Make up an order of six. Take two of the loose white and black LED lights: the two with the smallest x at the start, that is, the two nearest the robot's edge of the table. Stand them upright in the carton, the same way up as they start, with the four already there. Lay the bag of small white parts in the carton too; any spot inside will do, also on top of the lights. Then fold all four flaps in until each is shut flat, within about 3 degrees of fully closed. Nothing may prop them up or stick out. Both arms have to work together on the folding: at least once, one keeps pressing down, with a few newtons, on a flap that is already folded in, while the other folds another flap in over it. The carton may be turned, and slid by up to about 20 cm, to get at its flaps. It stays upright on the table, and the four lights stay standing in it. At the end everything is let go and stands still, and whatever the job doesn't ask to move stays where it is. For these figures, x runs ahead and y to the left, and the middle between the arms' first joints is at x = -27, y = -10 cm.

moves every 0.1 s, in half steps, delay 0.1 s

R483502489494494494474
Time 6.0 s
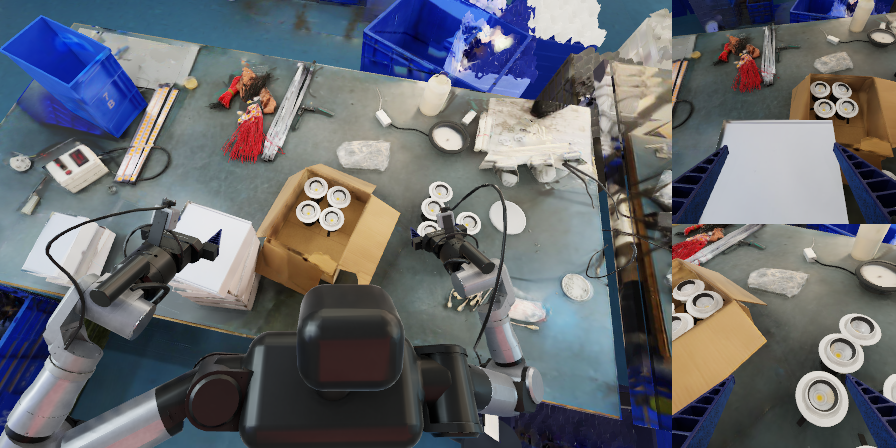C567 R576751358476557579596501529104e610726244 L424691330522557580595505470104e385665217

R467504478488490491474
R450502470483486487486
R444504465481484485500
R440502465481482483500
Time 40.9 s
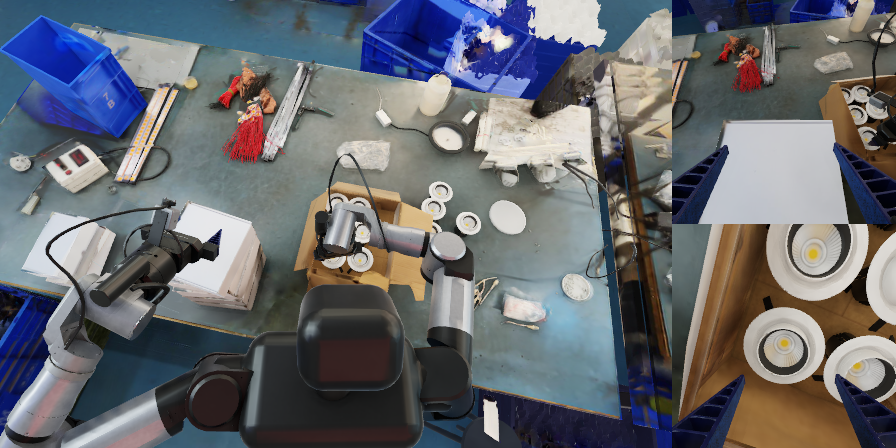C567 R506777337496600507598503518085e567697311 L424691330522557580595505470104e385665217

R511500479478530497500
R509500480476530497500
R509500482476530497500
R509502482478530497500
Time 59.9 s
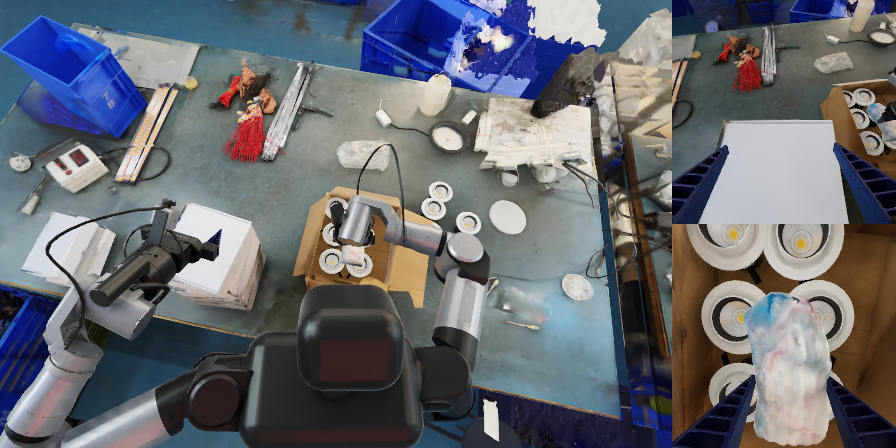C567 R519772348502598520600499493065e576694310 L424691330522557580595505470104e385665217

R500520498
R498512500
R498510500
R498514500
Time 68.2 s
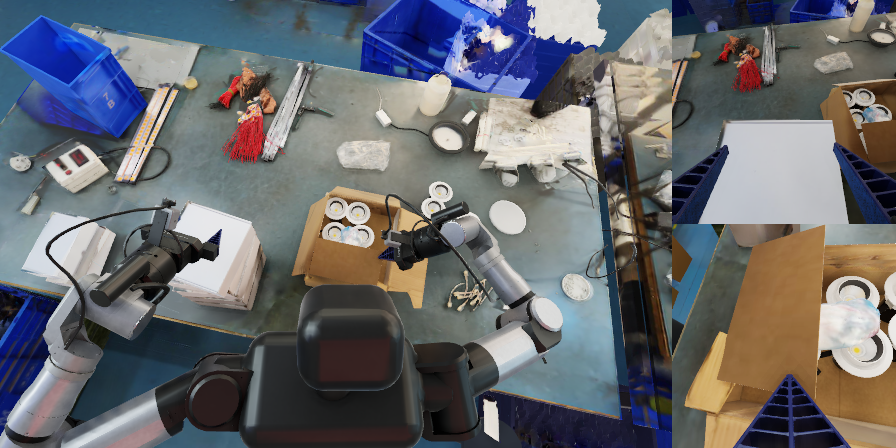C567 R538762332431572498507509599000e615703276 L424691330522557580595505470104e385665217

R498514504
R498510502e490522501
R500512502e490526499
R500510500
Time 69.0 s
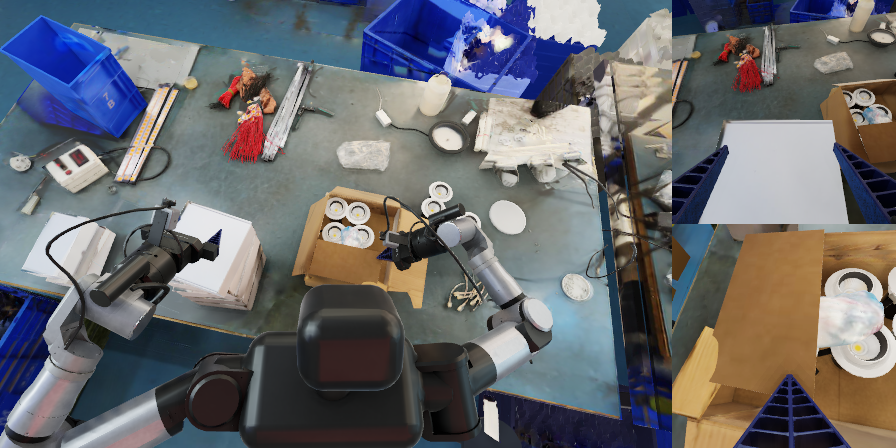C567 R538767333431572498507509599000e612708276 L424691330522557580595505470104e385665217

Re494512498
hold
hold
hold
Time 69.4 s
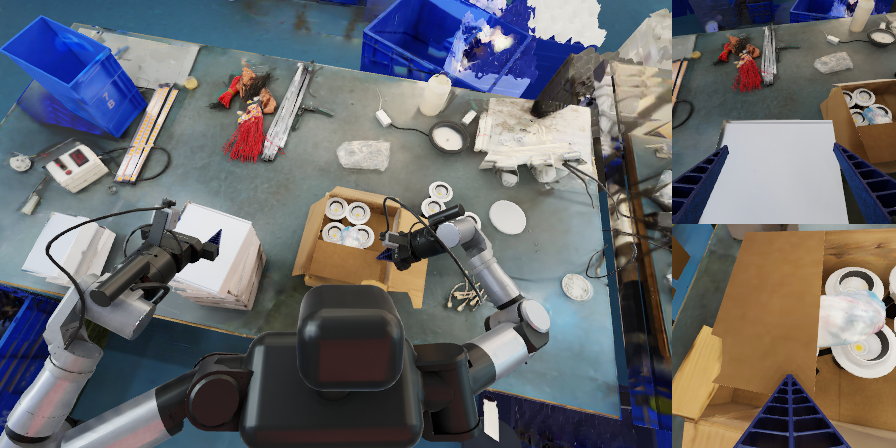C567 R538768333431572498507509599000e612709276 L424691330522557580595505470104e385665218

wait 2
R504482500 L520504507500500500460
R506462500 L539506512500500500460
R526456507500510502500 L557510515500502502460
R543462512498518502500 L563510517500502502460
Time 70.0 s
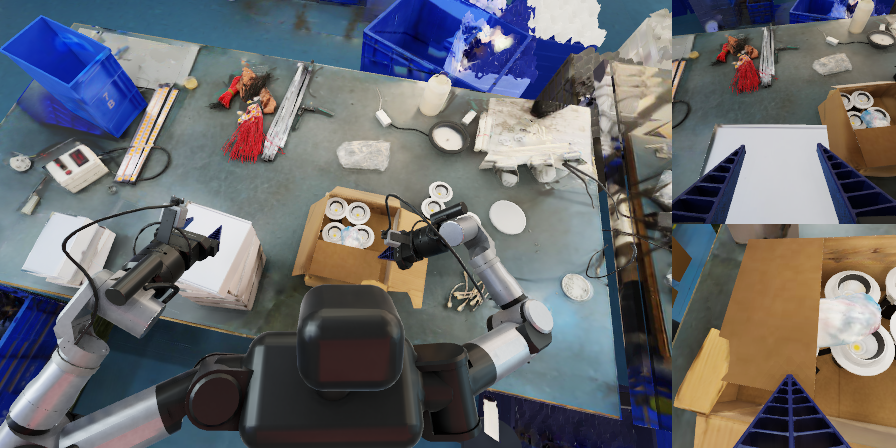C567 R539763333431572499509510599000e613708275 L429692332521556580596504471065e384663222

R559482511496522502500e518496465 L569512516500502500460e486490573
R563492513496524504500e514506461 L565512517500502500460e488492581
R565500513496526506500 L567510517500504502474
R565500513496526504500 L565510517500502502491
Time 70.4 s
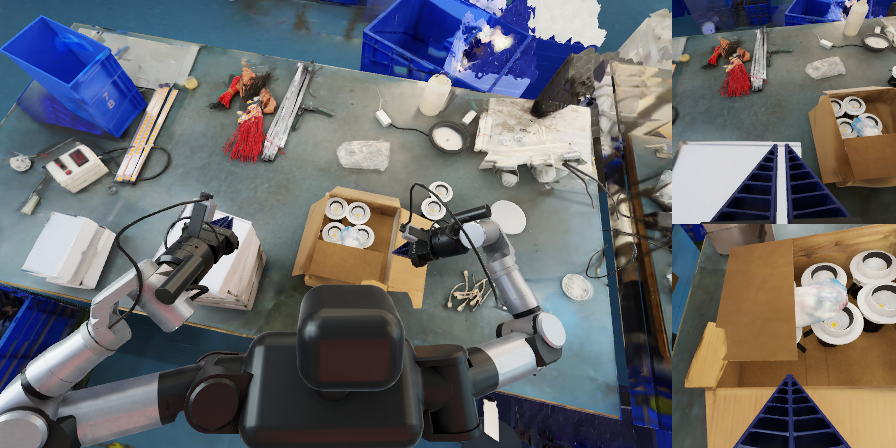C567 R551760336429570508524513596000e617706268 L442694336521556580596504471005e382659236

R567500515496526504500 L567512517
R567498515496526504500 L567512517
R567500513496526504500e505510472 L565516515496506502500
R567500513496526504500e501516474 L565520513496510502500
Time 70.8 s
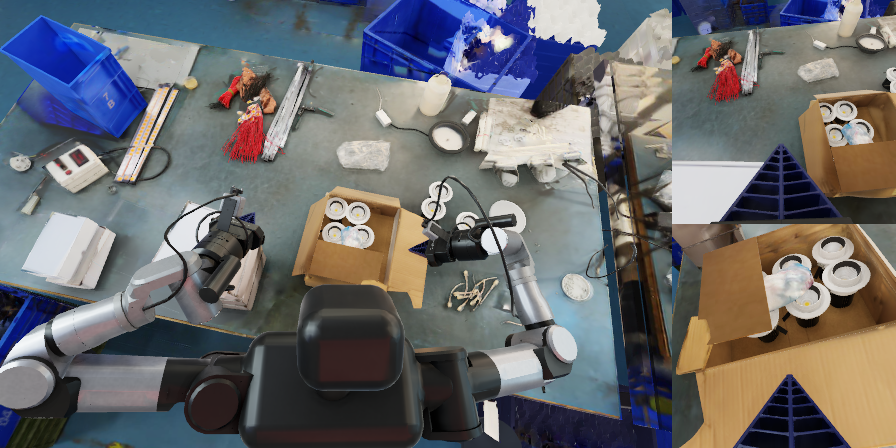C567 R564760338430568519541517590000e620705261 L456697340522557579595505470000e384654254

R565500515496526506500 L561524513494514502500
R565498515496526504500 L558534507490518507500
R565500513496526504500 L552540503488524507500
R567500513496524504500e499508486 L550544499488528507500e518494531
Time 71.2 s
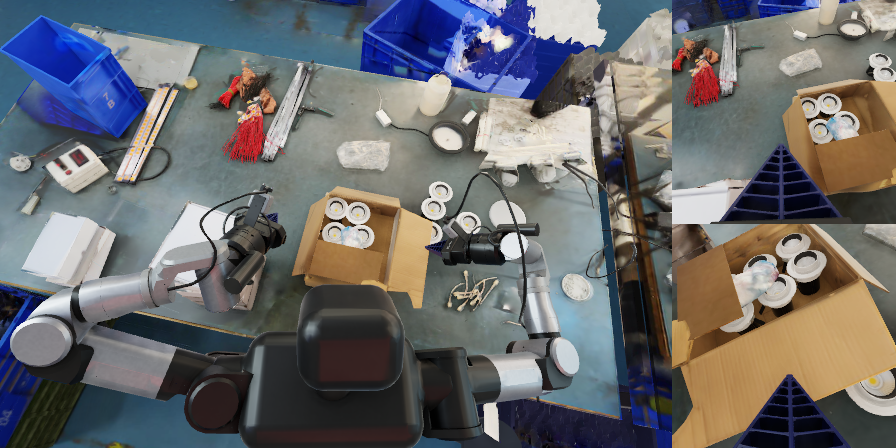C567 R577760341432566530556521580000e620706257 L469702342529562573591506458000e389652267

R563514513496524504500e494520492 L540548498486530507500
R555526513496522506500 L536546494484532509500
R538546508498514504500 L530546494484530509500
R522556505500508502500 L530546494484530507500
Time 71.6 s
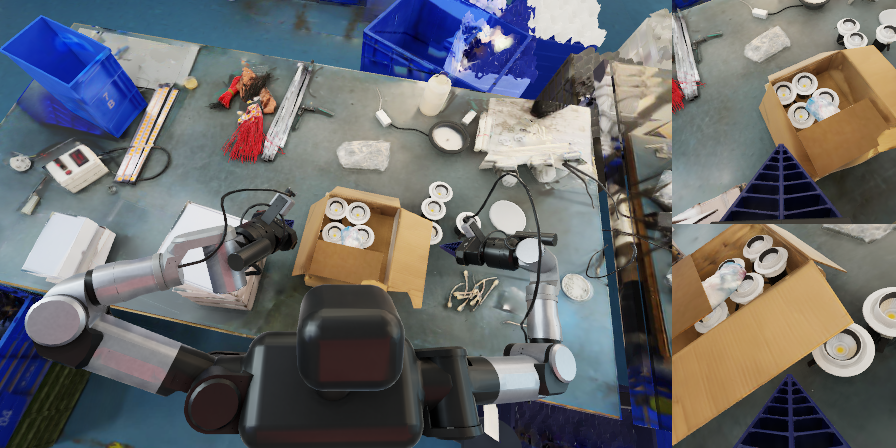C567 R590764343435565539567525569000e619709255 L478712341541571558577506437000e392652273

R506562502 L530552494484530507500
R502564502 L532556494486528507500
R498552502e477536513 L532558492488524507500
R500542502e479532511 L532558492490520505500
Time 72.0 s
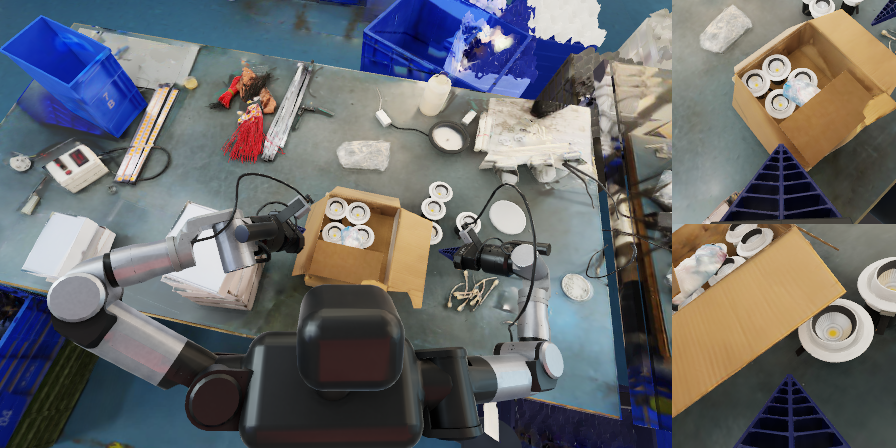C567 R591777343436565540569526568000e616715256 L485723339548578540561503421000e396654281

R498516506 L532560492492514504500
R500502504 L530562492492512504500
R498496502 L530562492494508502500
R498498502 L528562497498504500500
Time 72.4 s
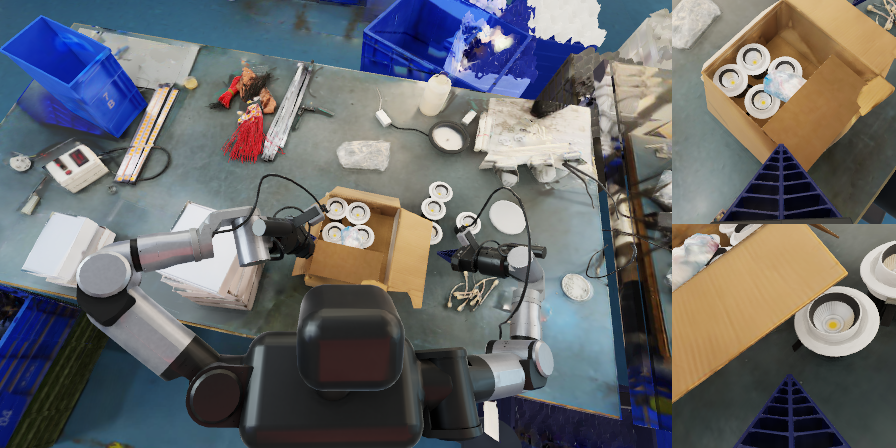C567 R591781344436565541569526567000e614718257 L492735337550581531552501414000e402657290

L528562493
L528564491
Re492512502 L528564491
Re490514503 L528564491
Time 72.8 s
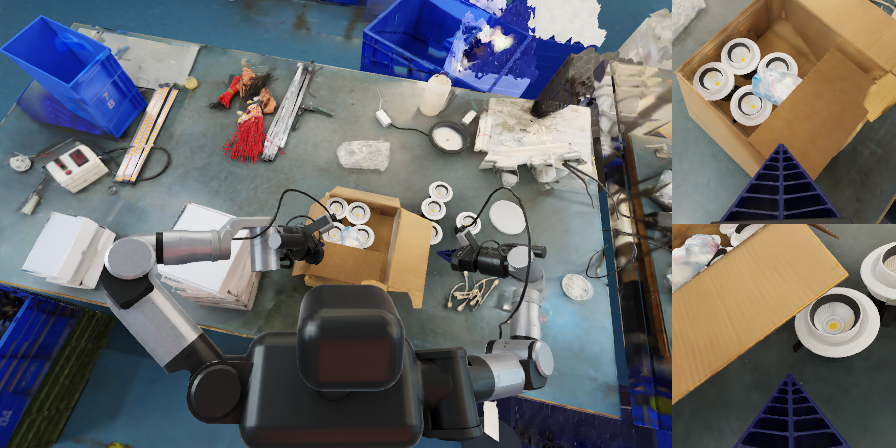C567 R591781344436565540569526568000e614718257 L498747337550581530550501414000e407663297

R498494504 L526560493
R500496504 L524552493
L516538495
L512532495
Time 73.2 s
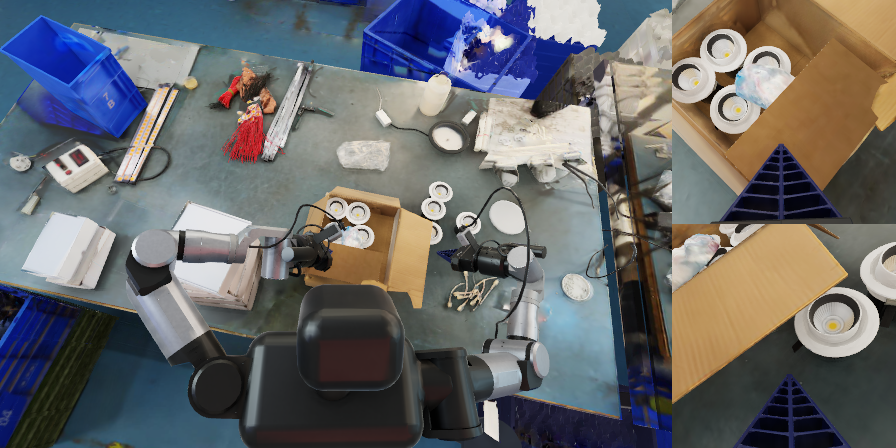C567 R591781344436565541569526567000e612720257 L504758335550581529550500413000e413670302

L508530498
L506526498
L504520500
L502516498
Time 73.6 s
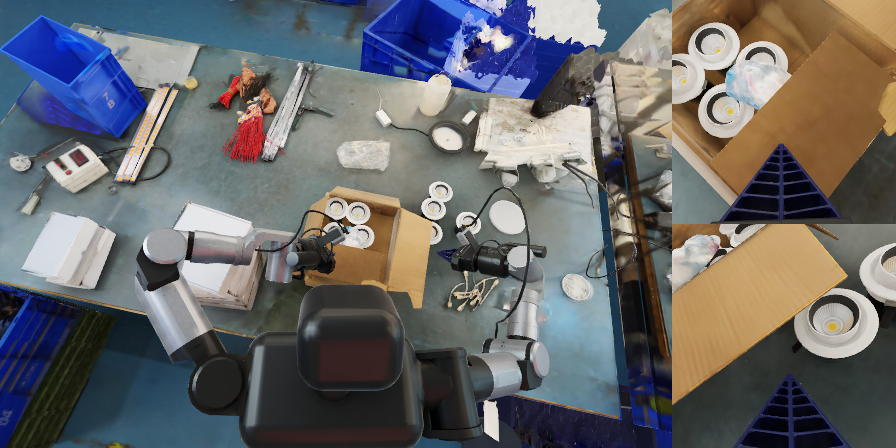C567 R591780344436565541569526567000e612720258 L506763335550581529550500413000e415674304

Re492510502 L498510498
Re492512502 L498510500
R500496502 L500512502
L500512500
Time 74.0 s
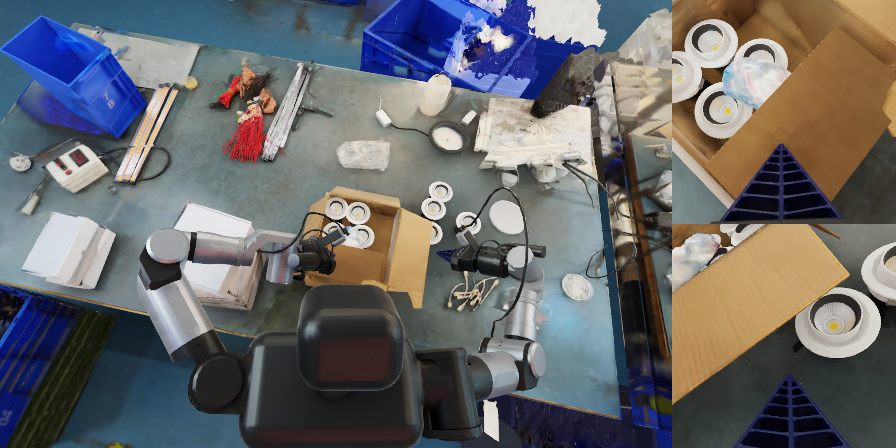C567 R591781344436565541569526568000e611721258 L506765335550581529550500414000e415676304

L498512498
L498512498
L500510498
L500506500
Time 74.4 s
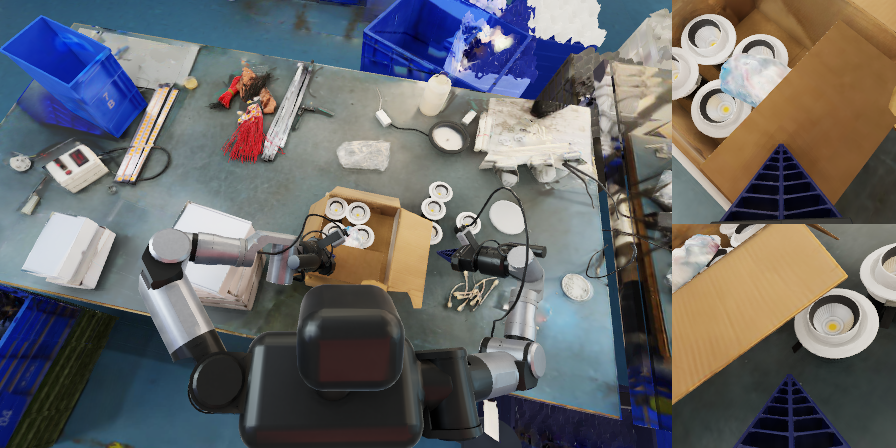C567 R591780344436565541569526568000e611721258 L506767335550581529550500414000e415677305

hold
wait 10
R482504505
R464508508 L500504500
R452512508
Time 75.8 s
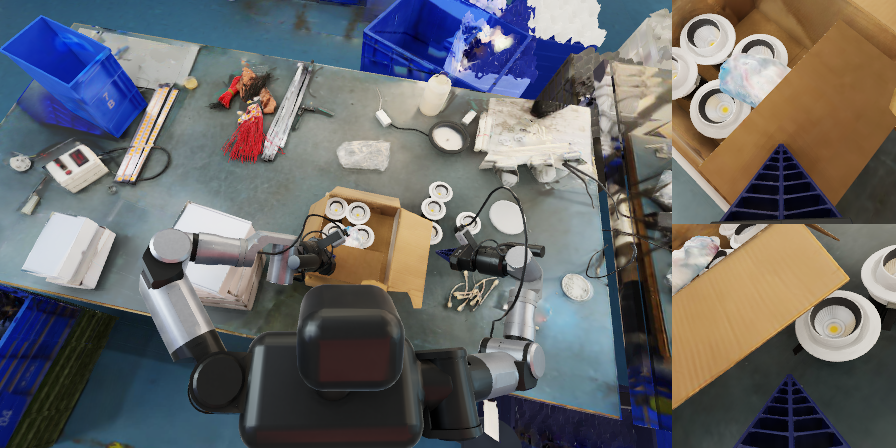C567 R589781345436565541569526567000e611722258 L506768335550581529550500414000e415678305

R452514508
R456498508
R460482508
R474458507
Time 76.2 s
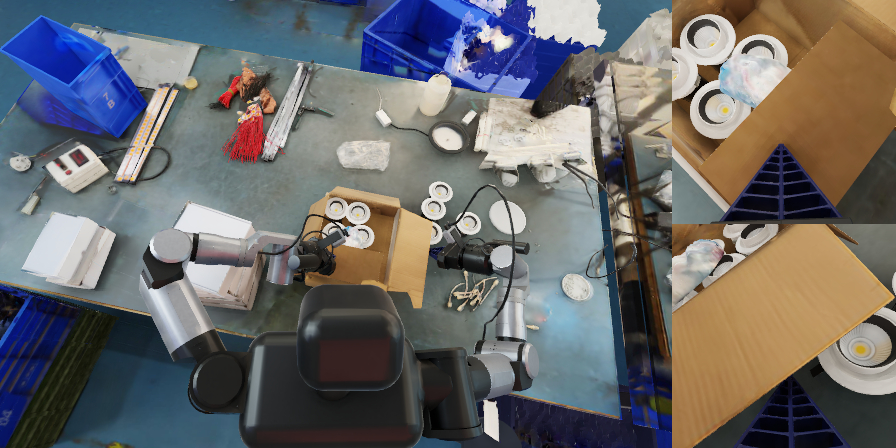C567 R580781346436565541569526567000e609724257 L506768335550581529550500414000e415678305

R488442503
R496432502
R492430502
R482432505
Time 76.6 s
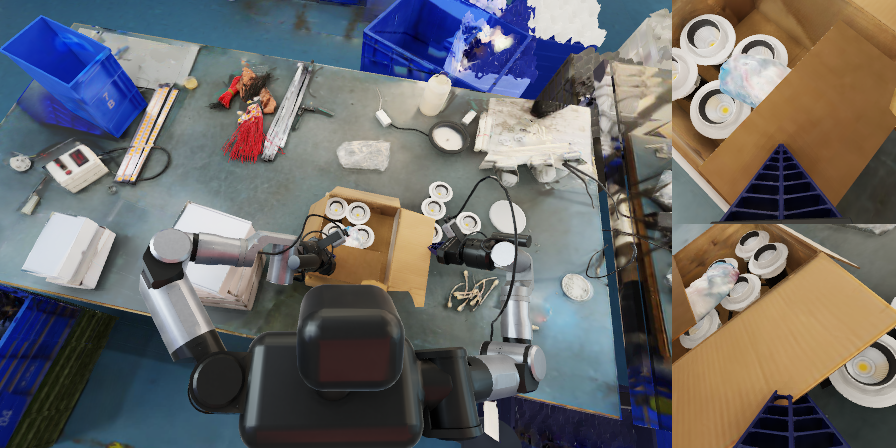C567 R578770347436565541569527567000e612721256 L506768335550581529550500414000e415678305

R476436507
R466440508
R460444510
R453452512
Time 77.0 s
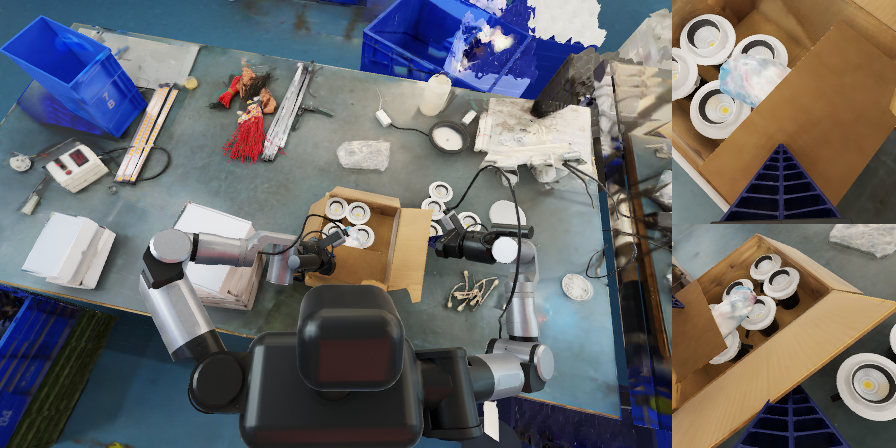C567 R572757348436565541569527567000e614718257 L506768335550581529550500414000e415678305

R447460513
R441472513
R437480515e485510529
R433488515e480514531
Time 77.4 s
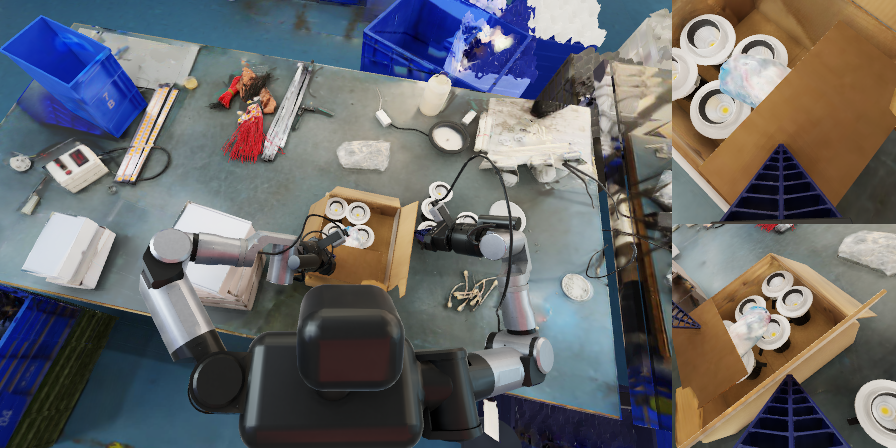C567 R561750351436565541570526567000e613717261 L506768335550581529550500414000e415678305

R429494514
R431506514
R433512513
R438526511500498498500
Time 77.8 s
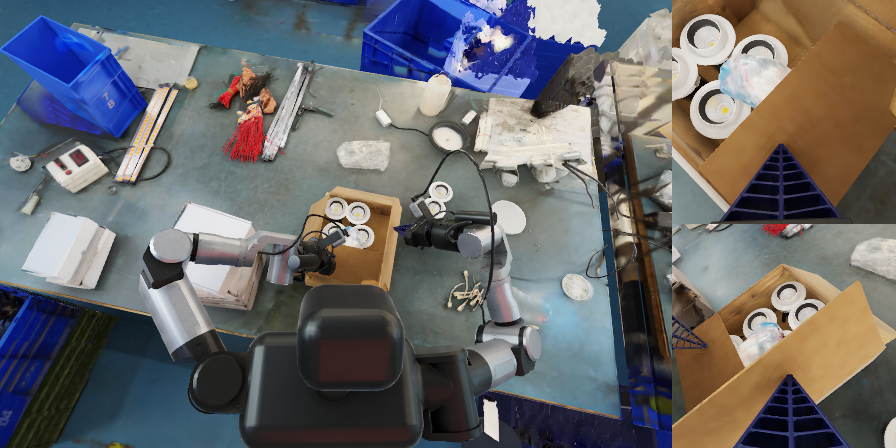C567 R548750354436565541570526567000e609720267 L506768335550581529550500414000e415678305

R444536511
R454540508501492490500
R464538506501488482500
R478520503499492488500 Le496512498
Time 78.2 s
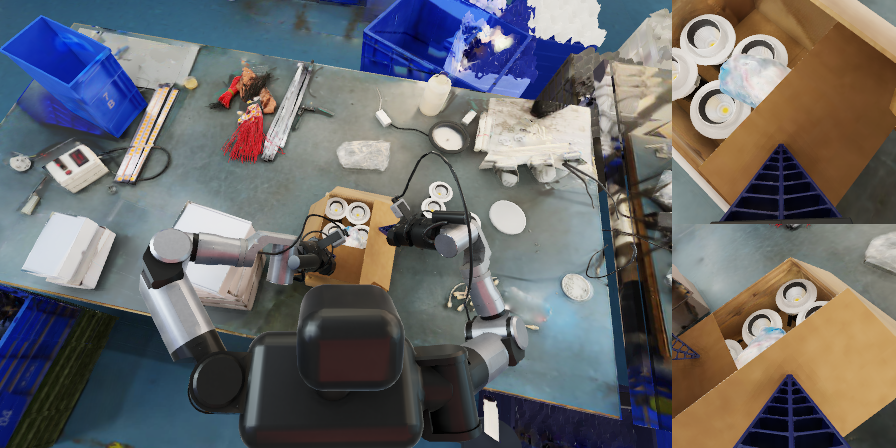C567 R538758356439569539569522569000e604723271 L506768335550581529550500414000e415678305

R480520503499492488500 Le496512498
R482526505501490482500
R480522503501488484500 L498504498
R488518503501492490500 L498504498
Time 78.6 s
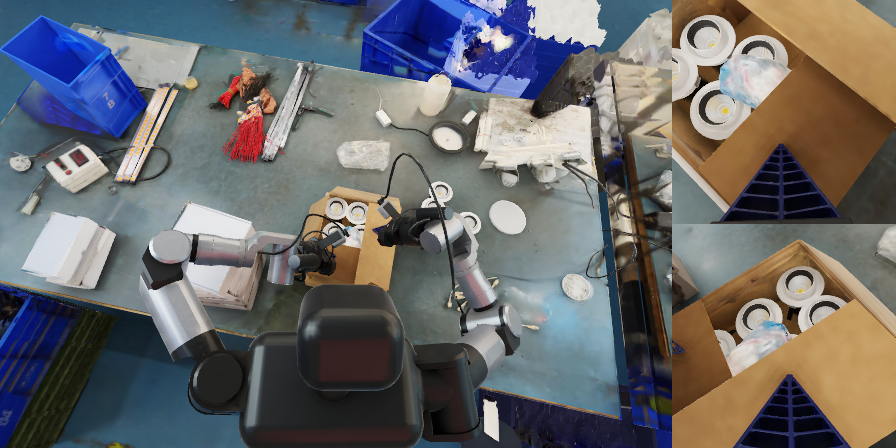C567 R534762356444575536566514574000e602722277 L506768335550581529550500414000e415679305

R492518502500496494500 L498504498
R494514500 L498504498
R496510500 L498504498
R498512500 L498504498
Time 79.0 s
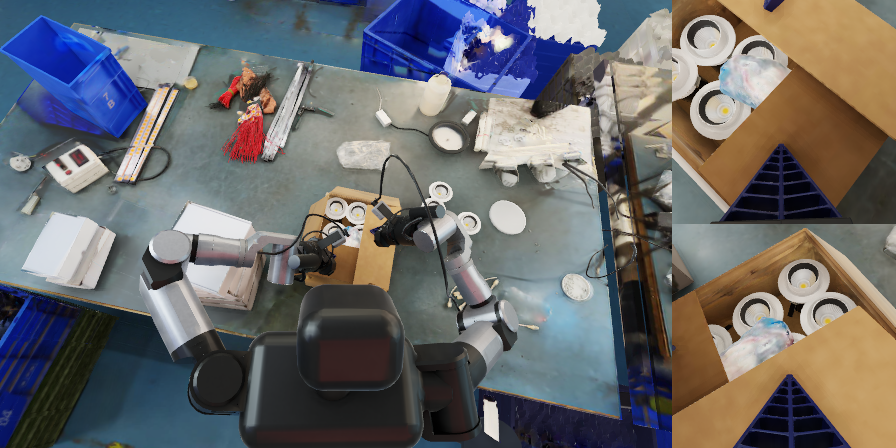C567 R533765357446577534564512576000e600723279 L506768335550581529550500414000e415679305

R498512500 L498504498
R500512500 L498502498
R500512500 L498502498
R500514500 L498504498
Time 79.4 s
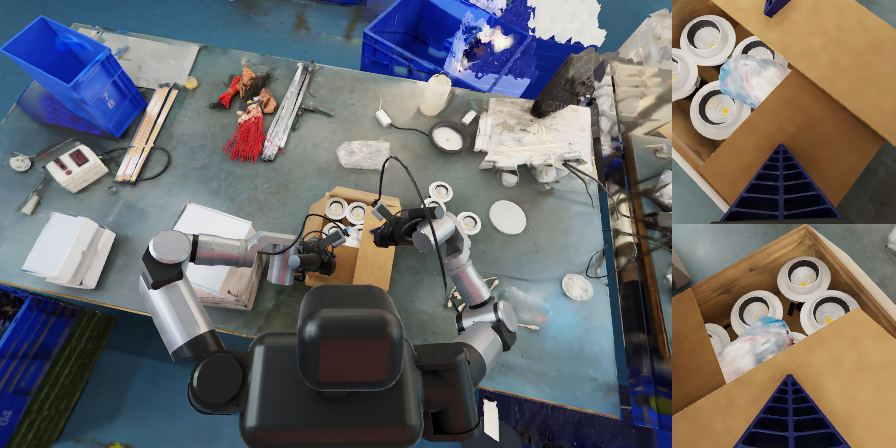C567 R533767357446577534564511576000e600723278 L506768335550581529550500414000e415679305

R498510500 L498504498
R500506500 L498504498
R500504500 L498504498
R500504498 L498504498
R500504498 L498504498
R500504500 L498504498
R500504500 L498504498
R500504498 L498504498
R500504498 L498504498
R500504500 L498504498
R500504500 L498502498
R500504498 L498504498
R500504498 L498504498
R500504500 L498502498
R500504500 L498504498
R500504498 L498504498
R500504498 L498504498
R500504500 L498504498
R500504500 L498504498
R500504498 L498502498
R500504498 L498504498
R500504500 L498504498
R500504500 L498502498
R500504498 L498504498
R500504498 L498504498
R500484500 L498502498
R500462500 L498504498
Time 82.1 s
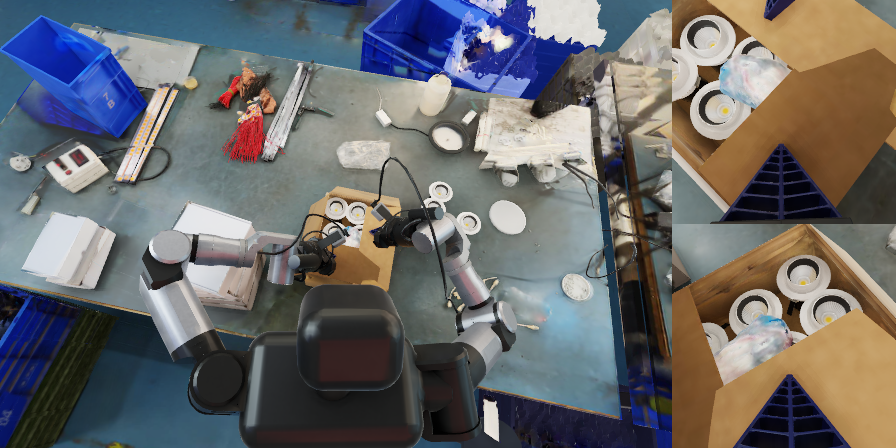C567 R533768356446577534564512576000e600723278 L506768335550581529550500414000e415679305

R509448516498510506540 L498504498
R517452527495518512540 L498502498
R526472535491524516540 L498504498
R530488541489530519540 L498504498
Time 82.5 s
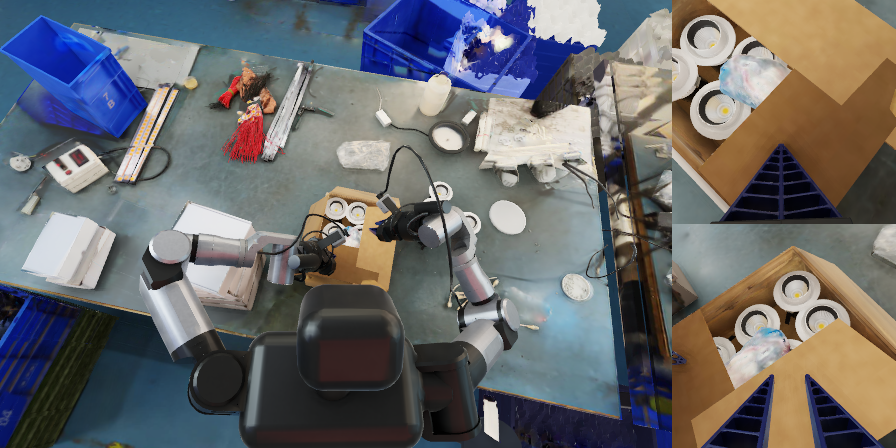C567 R535759360445575536570519569037e600721280 L506768335550581529550500414000e415679305

R528496539489532521540 L498502498
R526498535489530521536 L498504498
R526498535487530521520 L498504498
R526496537487530523507 L498502498
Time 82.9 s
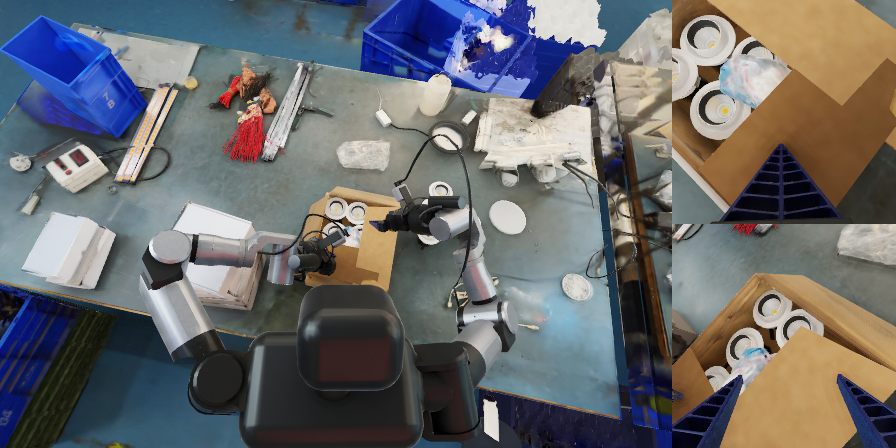C567 R541758367443570543580535550092e600722280 L506768335550581529550500414000e415679305

R524494535489530523500 L498504498
R526496535489532521500 L498504498
R524498533487530521500 L498504498
R526498533487530521500 L498504498
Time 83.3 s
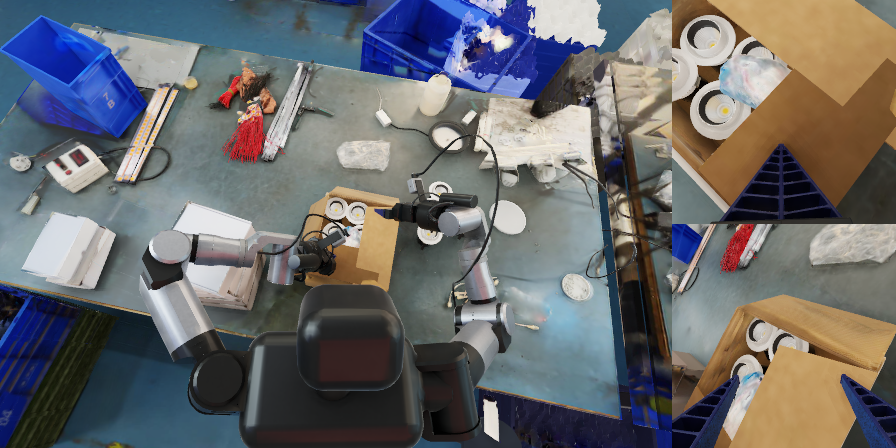C567 R546757374443565549581551527095e599723280 L506768335550581529550500414000e415679305

R524494535489530521500 L498502498
R524494535489530521500 L498504498
R524496535489530521500 L498504498
R524496535489530521500 L498502498
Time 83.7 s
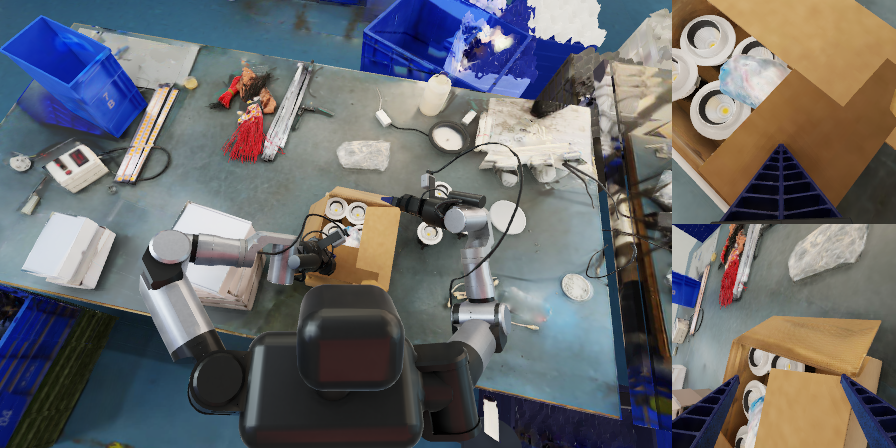C567 R551756381445561556576565504095e597724281 L506768335550581529550500414000e415679305

R524494535489530521500 L498504498
R524494535489530521500 L498504498
R524494535489530521500
R526496537489530521500 L498504498
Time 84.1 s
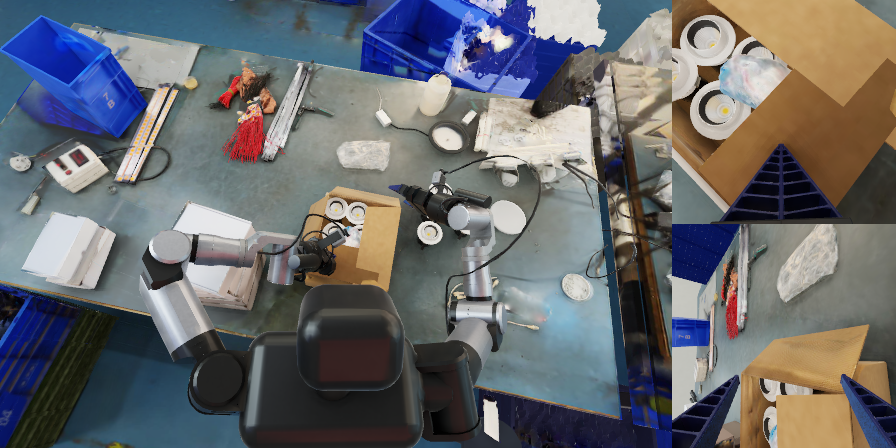C567 R556755388449559563563575481095e595724282 L506768335550581529550500414000e415679305

R526496537489530521500 L498504498
R526496537489530521500 L498502498
R526494537489530521500 L498504498
R526494539489530521500 L498504498
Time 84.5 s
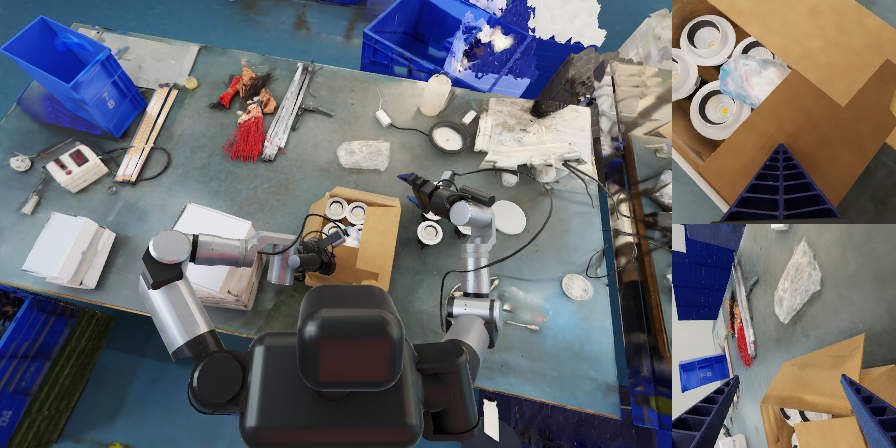C567 R562755395455557569545581462095e593724284 L506768335550581529550500414000e415679305

R524510537491528518500 L498502498
R522528535491526516500 L498504498
R511552521493516510500 L498504498
R503562512498506504500 L498502498
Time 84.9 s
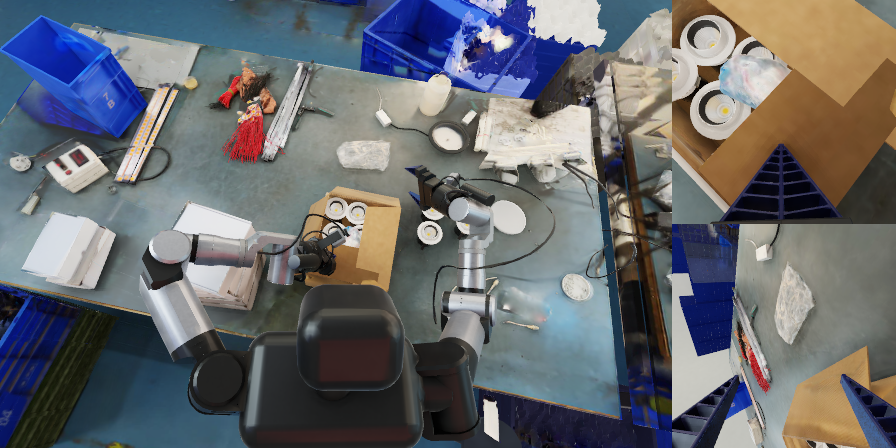C567 R567759403462557573526582449095e590724287 L506768335550581529550500414000e415679305

R498572504 L498504498
R498572502 L498504498
R496568502 L498502498
R496564504 L498504498
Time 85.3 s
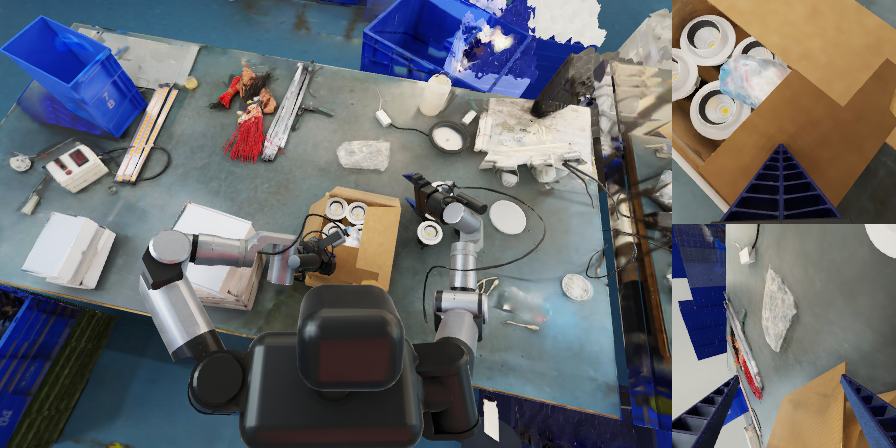C567 R567773404462557573524582449095e586726288 L506768335550581529550500414000e415679305

R486544505 L498504498
R478528507 L498502498
R470512510 L498504498
R466508508 L498504498
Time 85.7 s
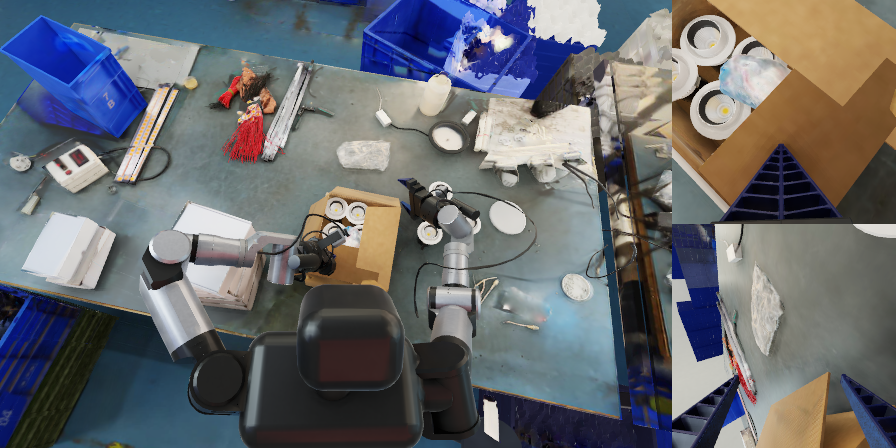C567 R564781405462557573523582448095e582725291 L506768335550581529550500414000e415679305

R475490515 L498502498
R485474523 L498504498
R497454528 L498504498
R506442530 L498502498
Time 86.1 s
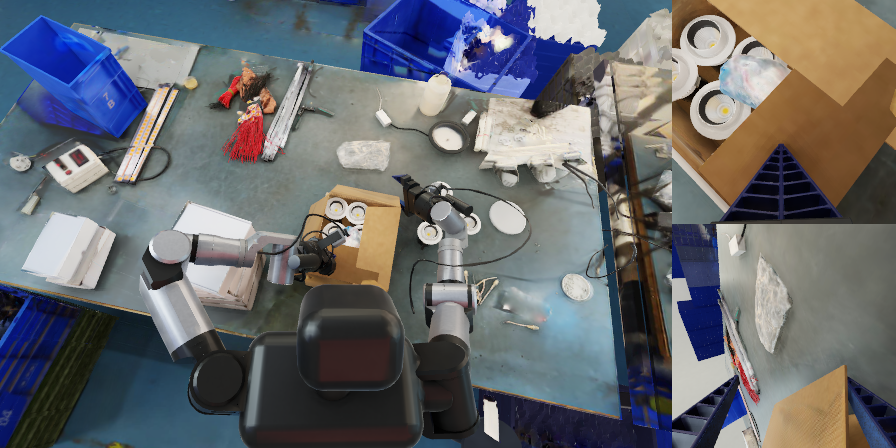C567 R560779408462557573523582448095e580724293 L506768335550581529550500414000e415679305

R505430528 L498504498
R503430520500498498500 L498504498
R499428512496498496500 L498502498
R496424506492498494500 L498504498
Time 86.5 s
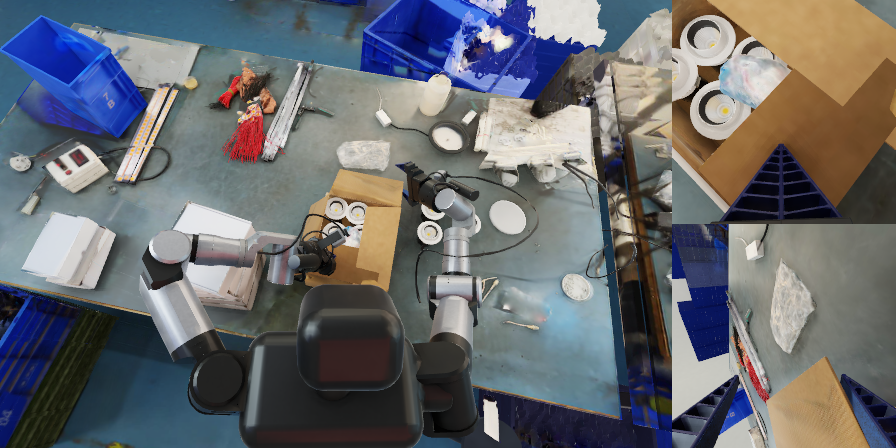C567 R561766412462558572523581447095e582718297 L506768335550581529550500414000e415679305

R492424496492498492500 L498504498
R488426491490498493500 L498502498
R483432477490498491500 L498502498
R480432469490498493500 L498504498
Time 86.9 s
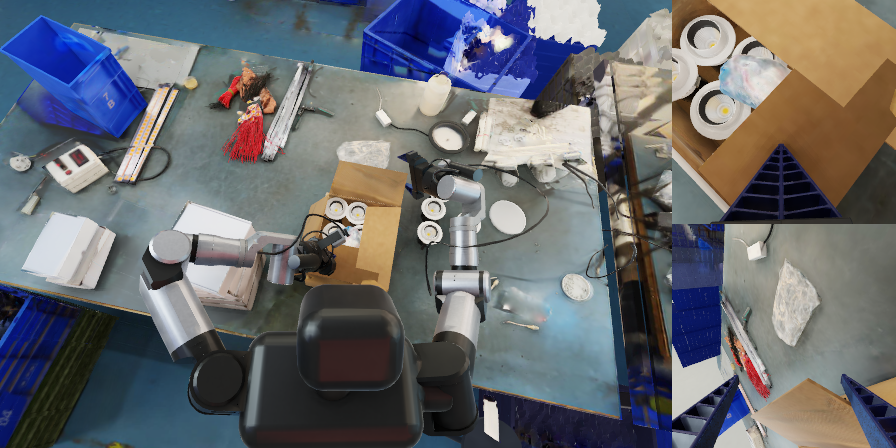C567 R560753409466567566527574439096e585713299 L506768335550581529550500414000e415679305

R476440459492496492500 L498504498
R476446453492498492500 L498504498
R475458445494498494500 L498504498
R475468441 L498504498
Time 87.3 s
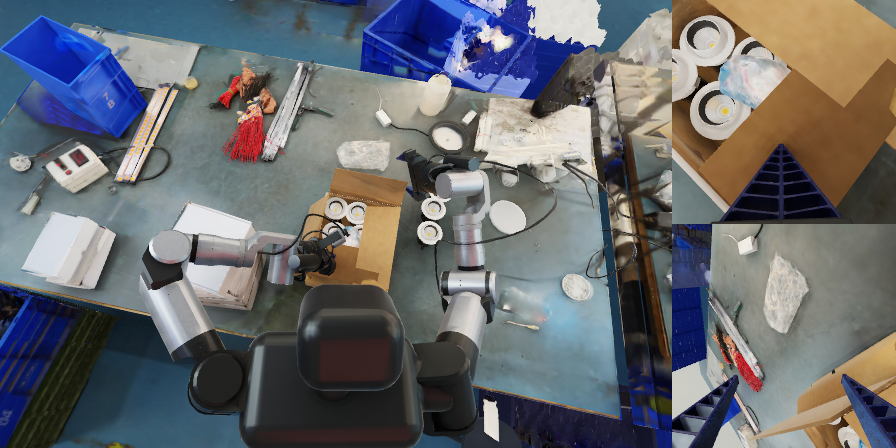C567 R558743399470574560531567432097e589712297 L506768335550581530550500414000e415679305

R477482437 L498504498
R477488435e510536467 L498504498
R479500435e508538464 L498504498
R481508435 L498504498
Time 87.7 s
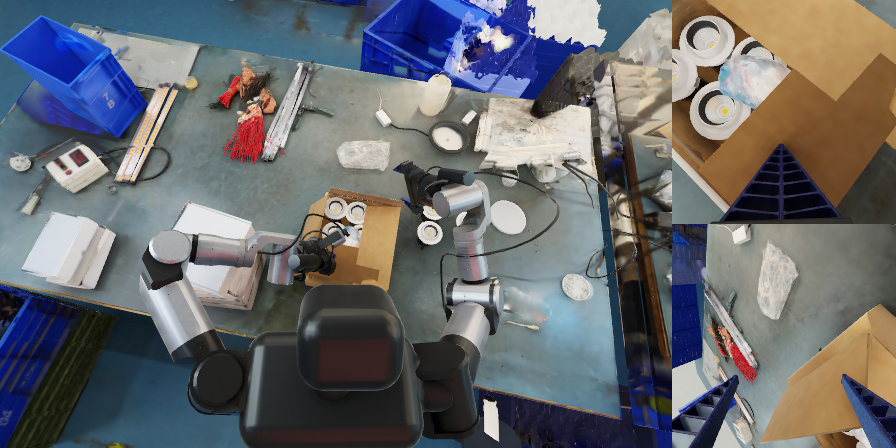C567 R554740386470575559532566432097e592718291 L506768335550581530550500414000e415679305

R483524439 L498504498
R485536445 L498504498
R484542455 L498504498
R484542465 L498502498
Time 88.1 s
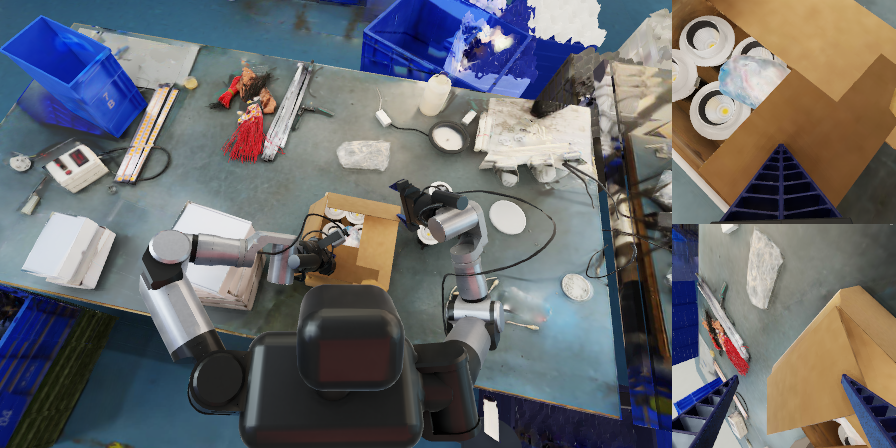C567 R551746374470574559532567433097e594725282 L506768335550581530550500414000e415679305

R487526481 L498504498
R487526487 L498504498
R487526489 L498504498
R487530485 L498504498
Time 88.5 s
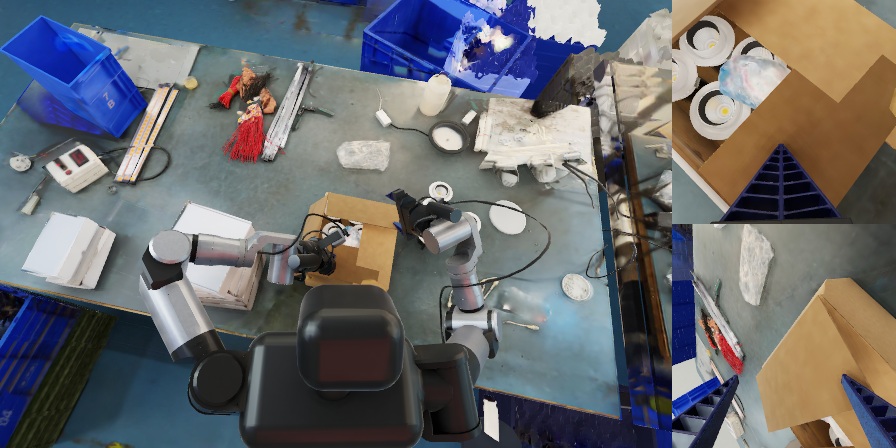C567 R548752370470574560532567433096e594730276 L506768335550581530550500414000e415679305

R491524490 L498502498
R492522492 L498502498
R494514496 L498504498
R496512498 L498504498
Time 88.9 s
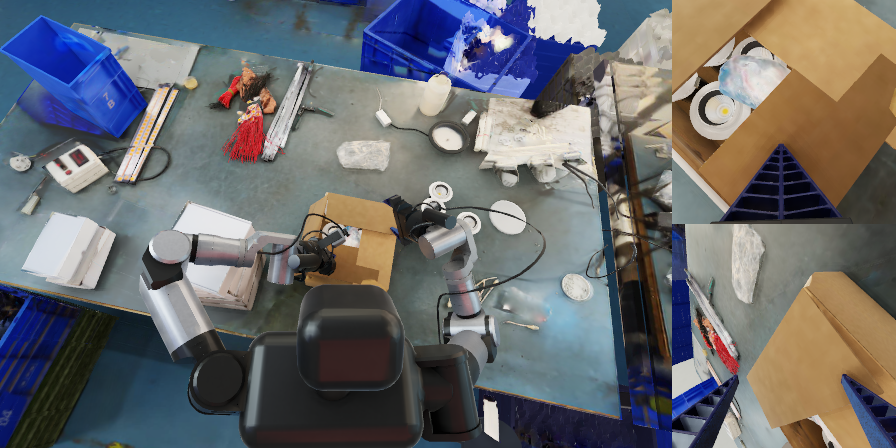C567 R547756368469574559532567433096e593732273 L506768335550581530550500414000e415679305

R498512500 L498504498
R498514498 L498504498
R498514500 L498502498
R498514500 L498502498
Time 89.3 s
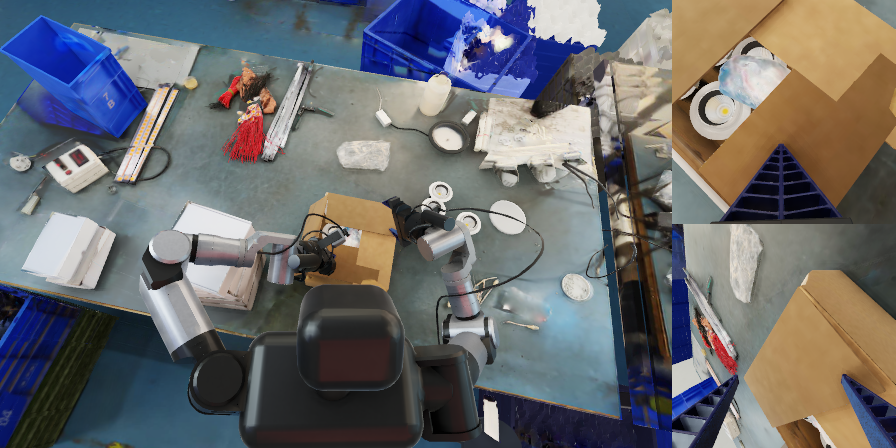C567 R547758368469574560532567433096e593733272 L506768335550581530550500414000e415679305

R500512500 L498504498
R500508500 L498504498
R498504500 L498504498
R498504500 L498504498
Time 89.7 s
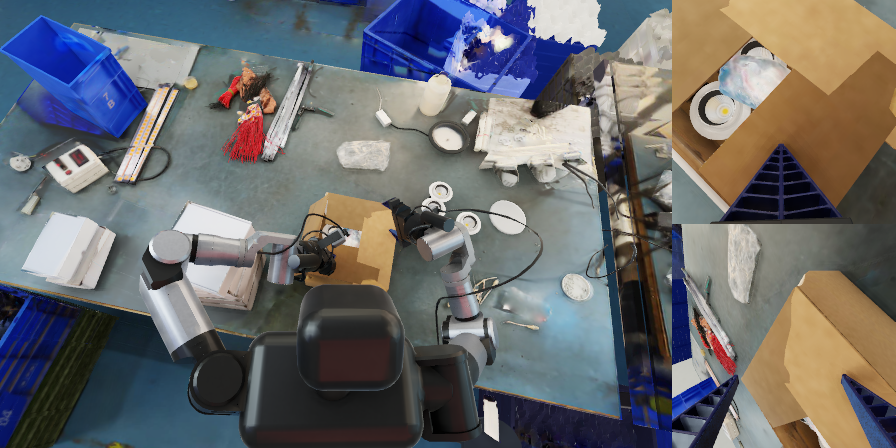C567 R547760368469574560532567433096e593733272 L506768335550581530550500414000e415679304

R498504500 L498502498
R498504500 L498504498
R498504500 L498504498
R498504500 L498502498
L498504498
L498504498
L498502498
L498504498
L498504498
L498502498
L498504498
L498504498
R498482498498498500500 L498482498
R496462498 L498460498
R486456497505486490462 L500438500
R473466489511474481462 L500428502
R465484484513470481476 L492426504
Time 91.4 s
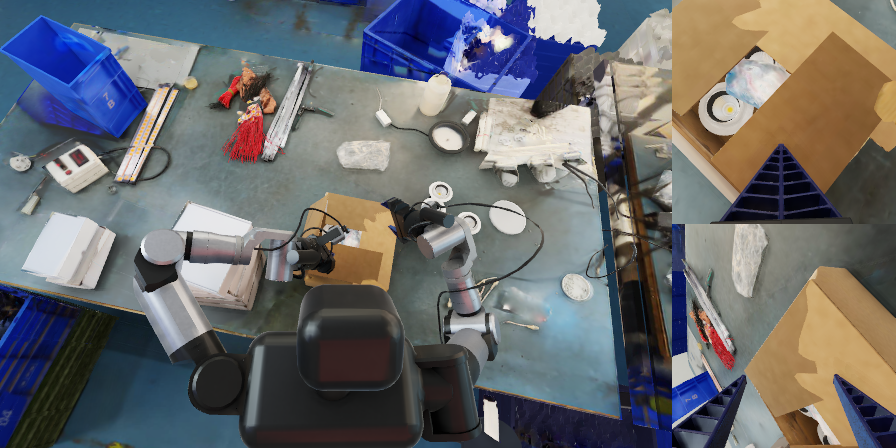C567 R545754367469575558540566436073e593731275 L505760334550582529551499414000e413673303

R465494484513470481494 L484428507
R465498482511470479500 L474434507
R467496484511470479500 L468436508
R469496486513468479500 L464438510
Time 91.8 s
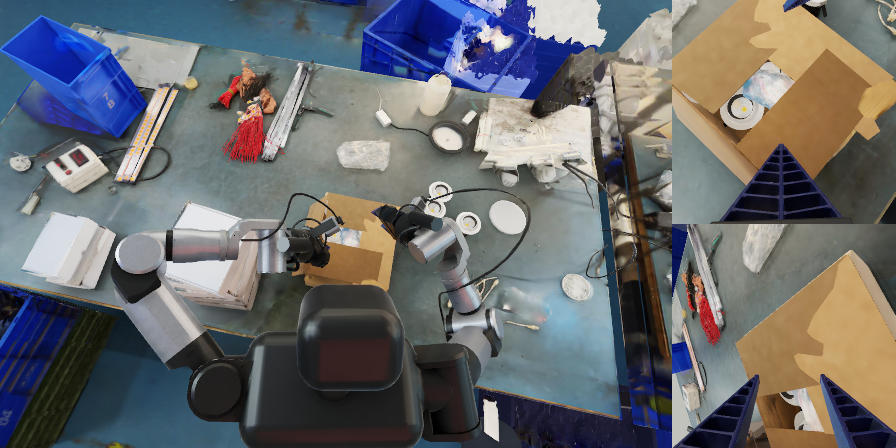C567 R537754363466575557561563453058e594729276 L500747335550582529551499414000e409664298

R469498486513468479500 L466438510
R469496486513470481500 L466438510
R469496486513470481500 L464438510
R469496486511470479500 L462438510
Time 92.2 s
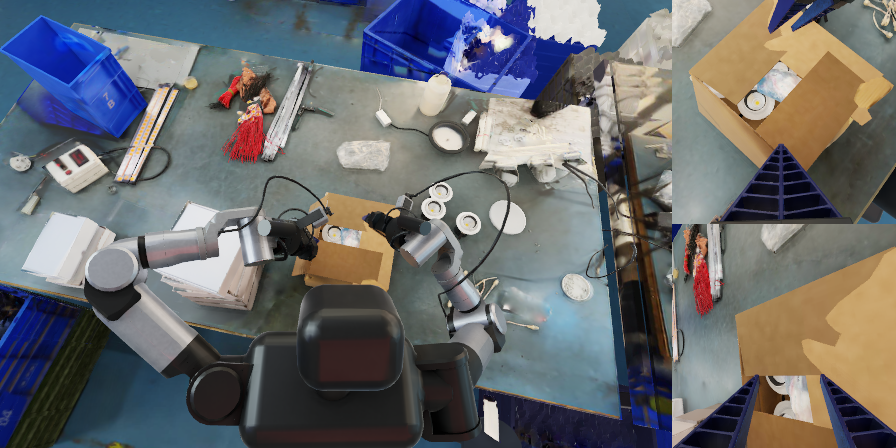C567 R531754360464575556579556474058e595727278 L492735337550582528550499414000e402658291

R469496486511470479500 L462438510502496500500
R471496485513470479500 L462438510504492498500
R471498485513470479500 L460440508506492498500
R471498485513468479500 L458444504508490498500
